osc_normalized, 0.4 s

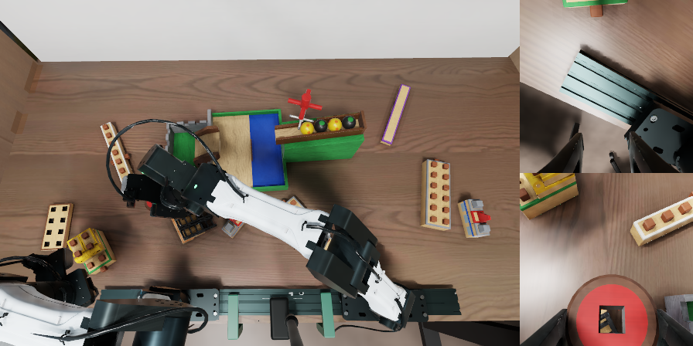R 234 289 151, 4 66 -75, 100 1 5, 50. L 27 415 145, 0 -1 -100, 51 -86 0, 29. Camera 60 37 806, 34 2 -94, 0 -100 -2

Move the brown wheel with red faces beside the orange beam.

[-0.165, 0.170, -0.173, 0.026, 0.032, 0.241, 0.17, 0.000, 0.000, 0.000, 0.000, 0.000, 0.000, 0.38]
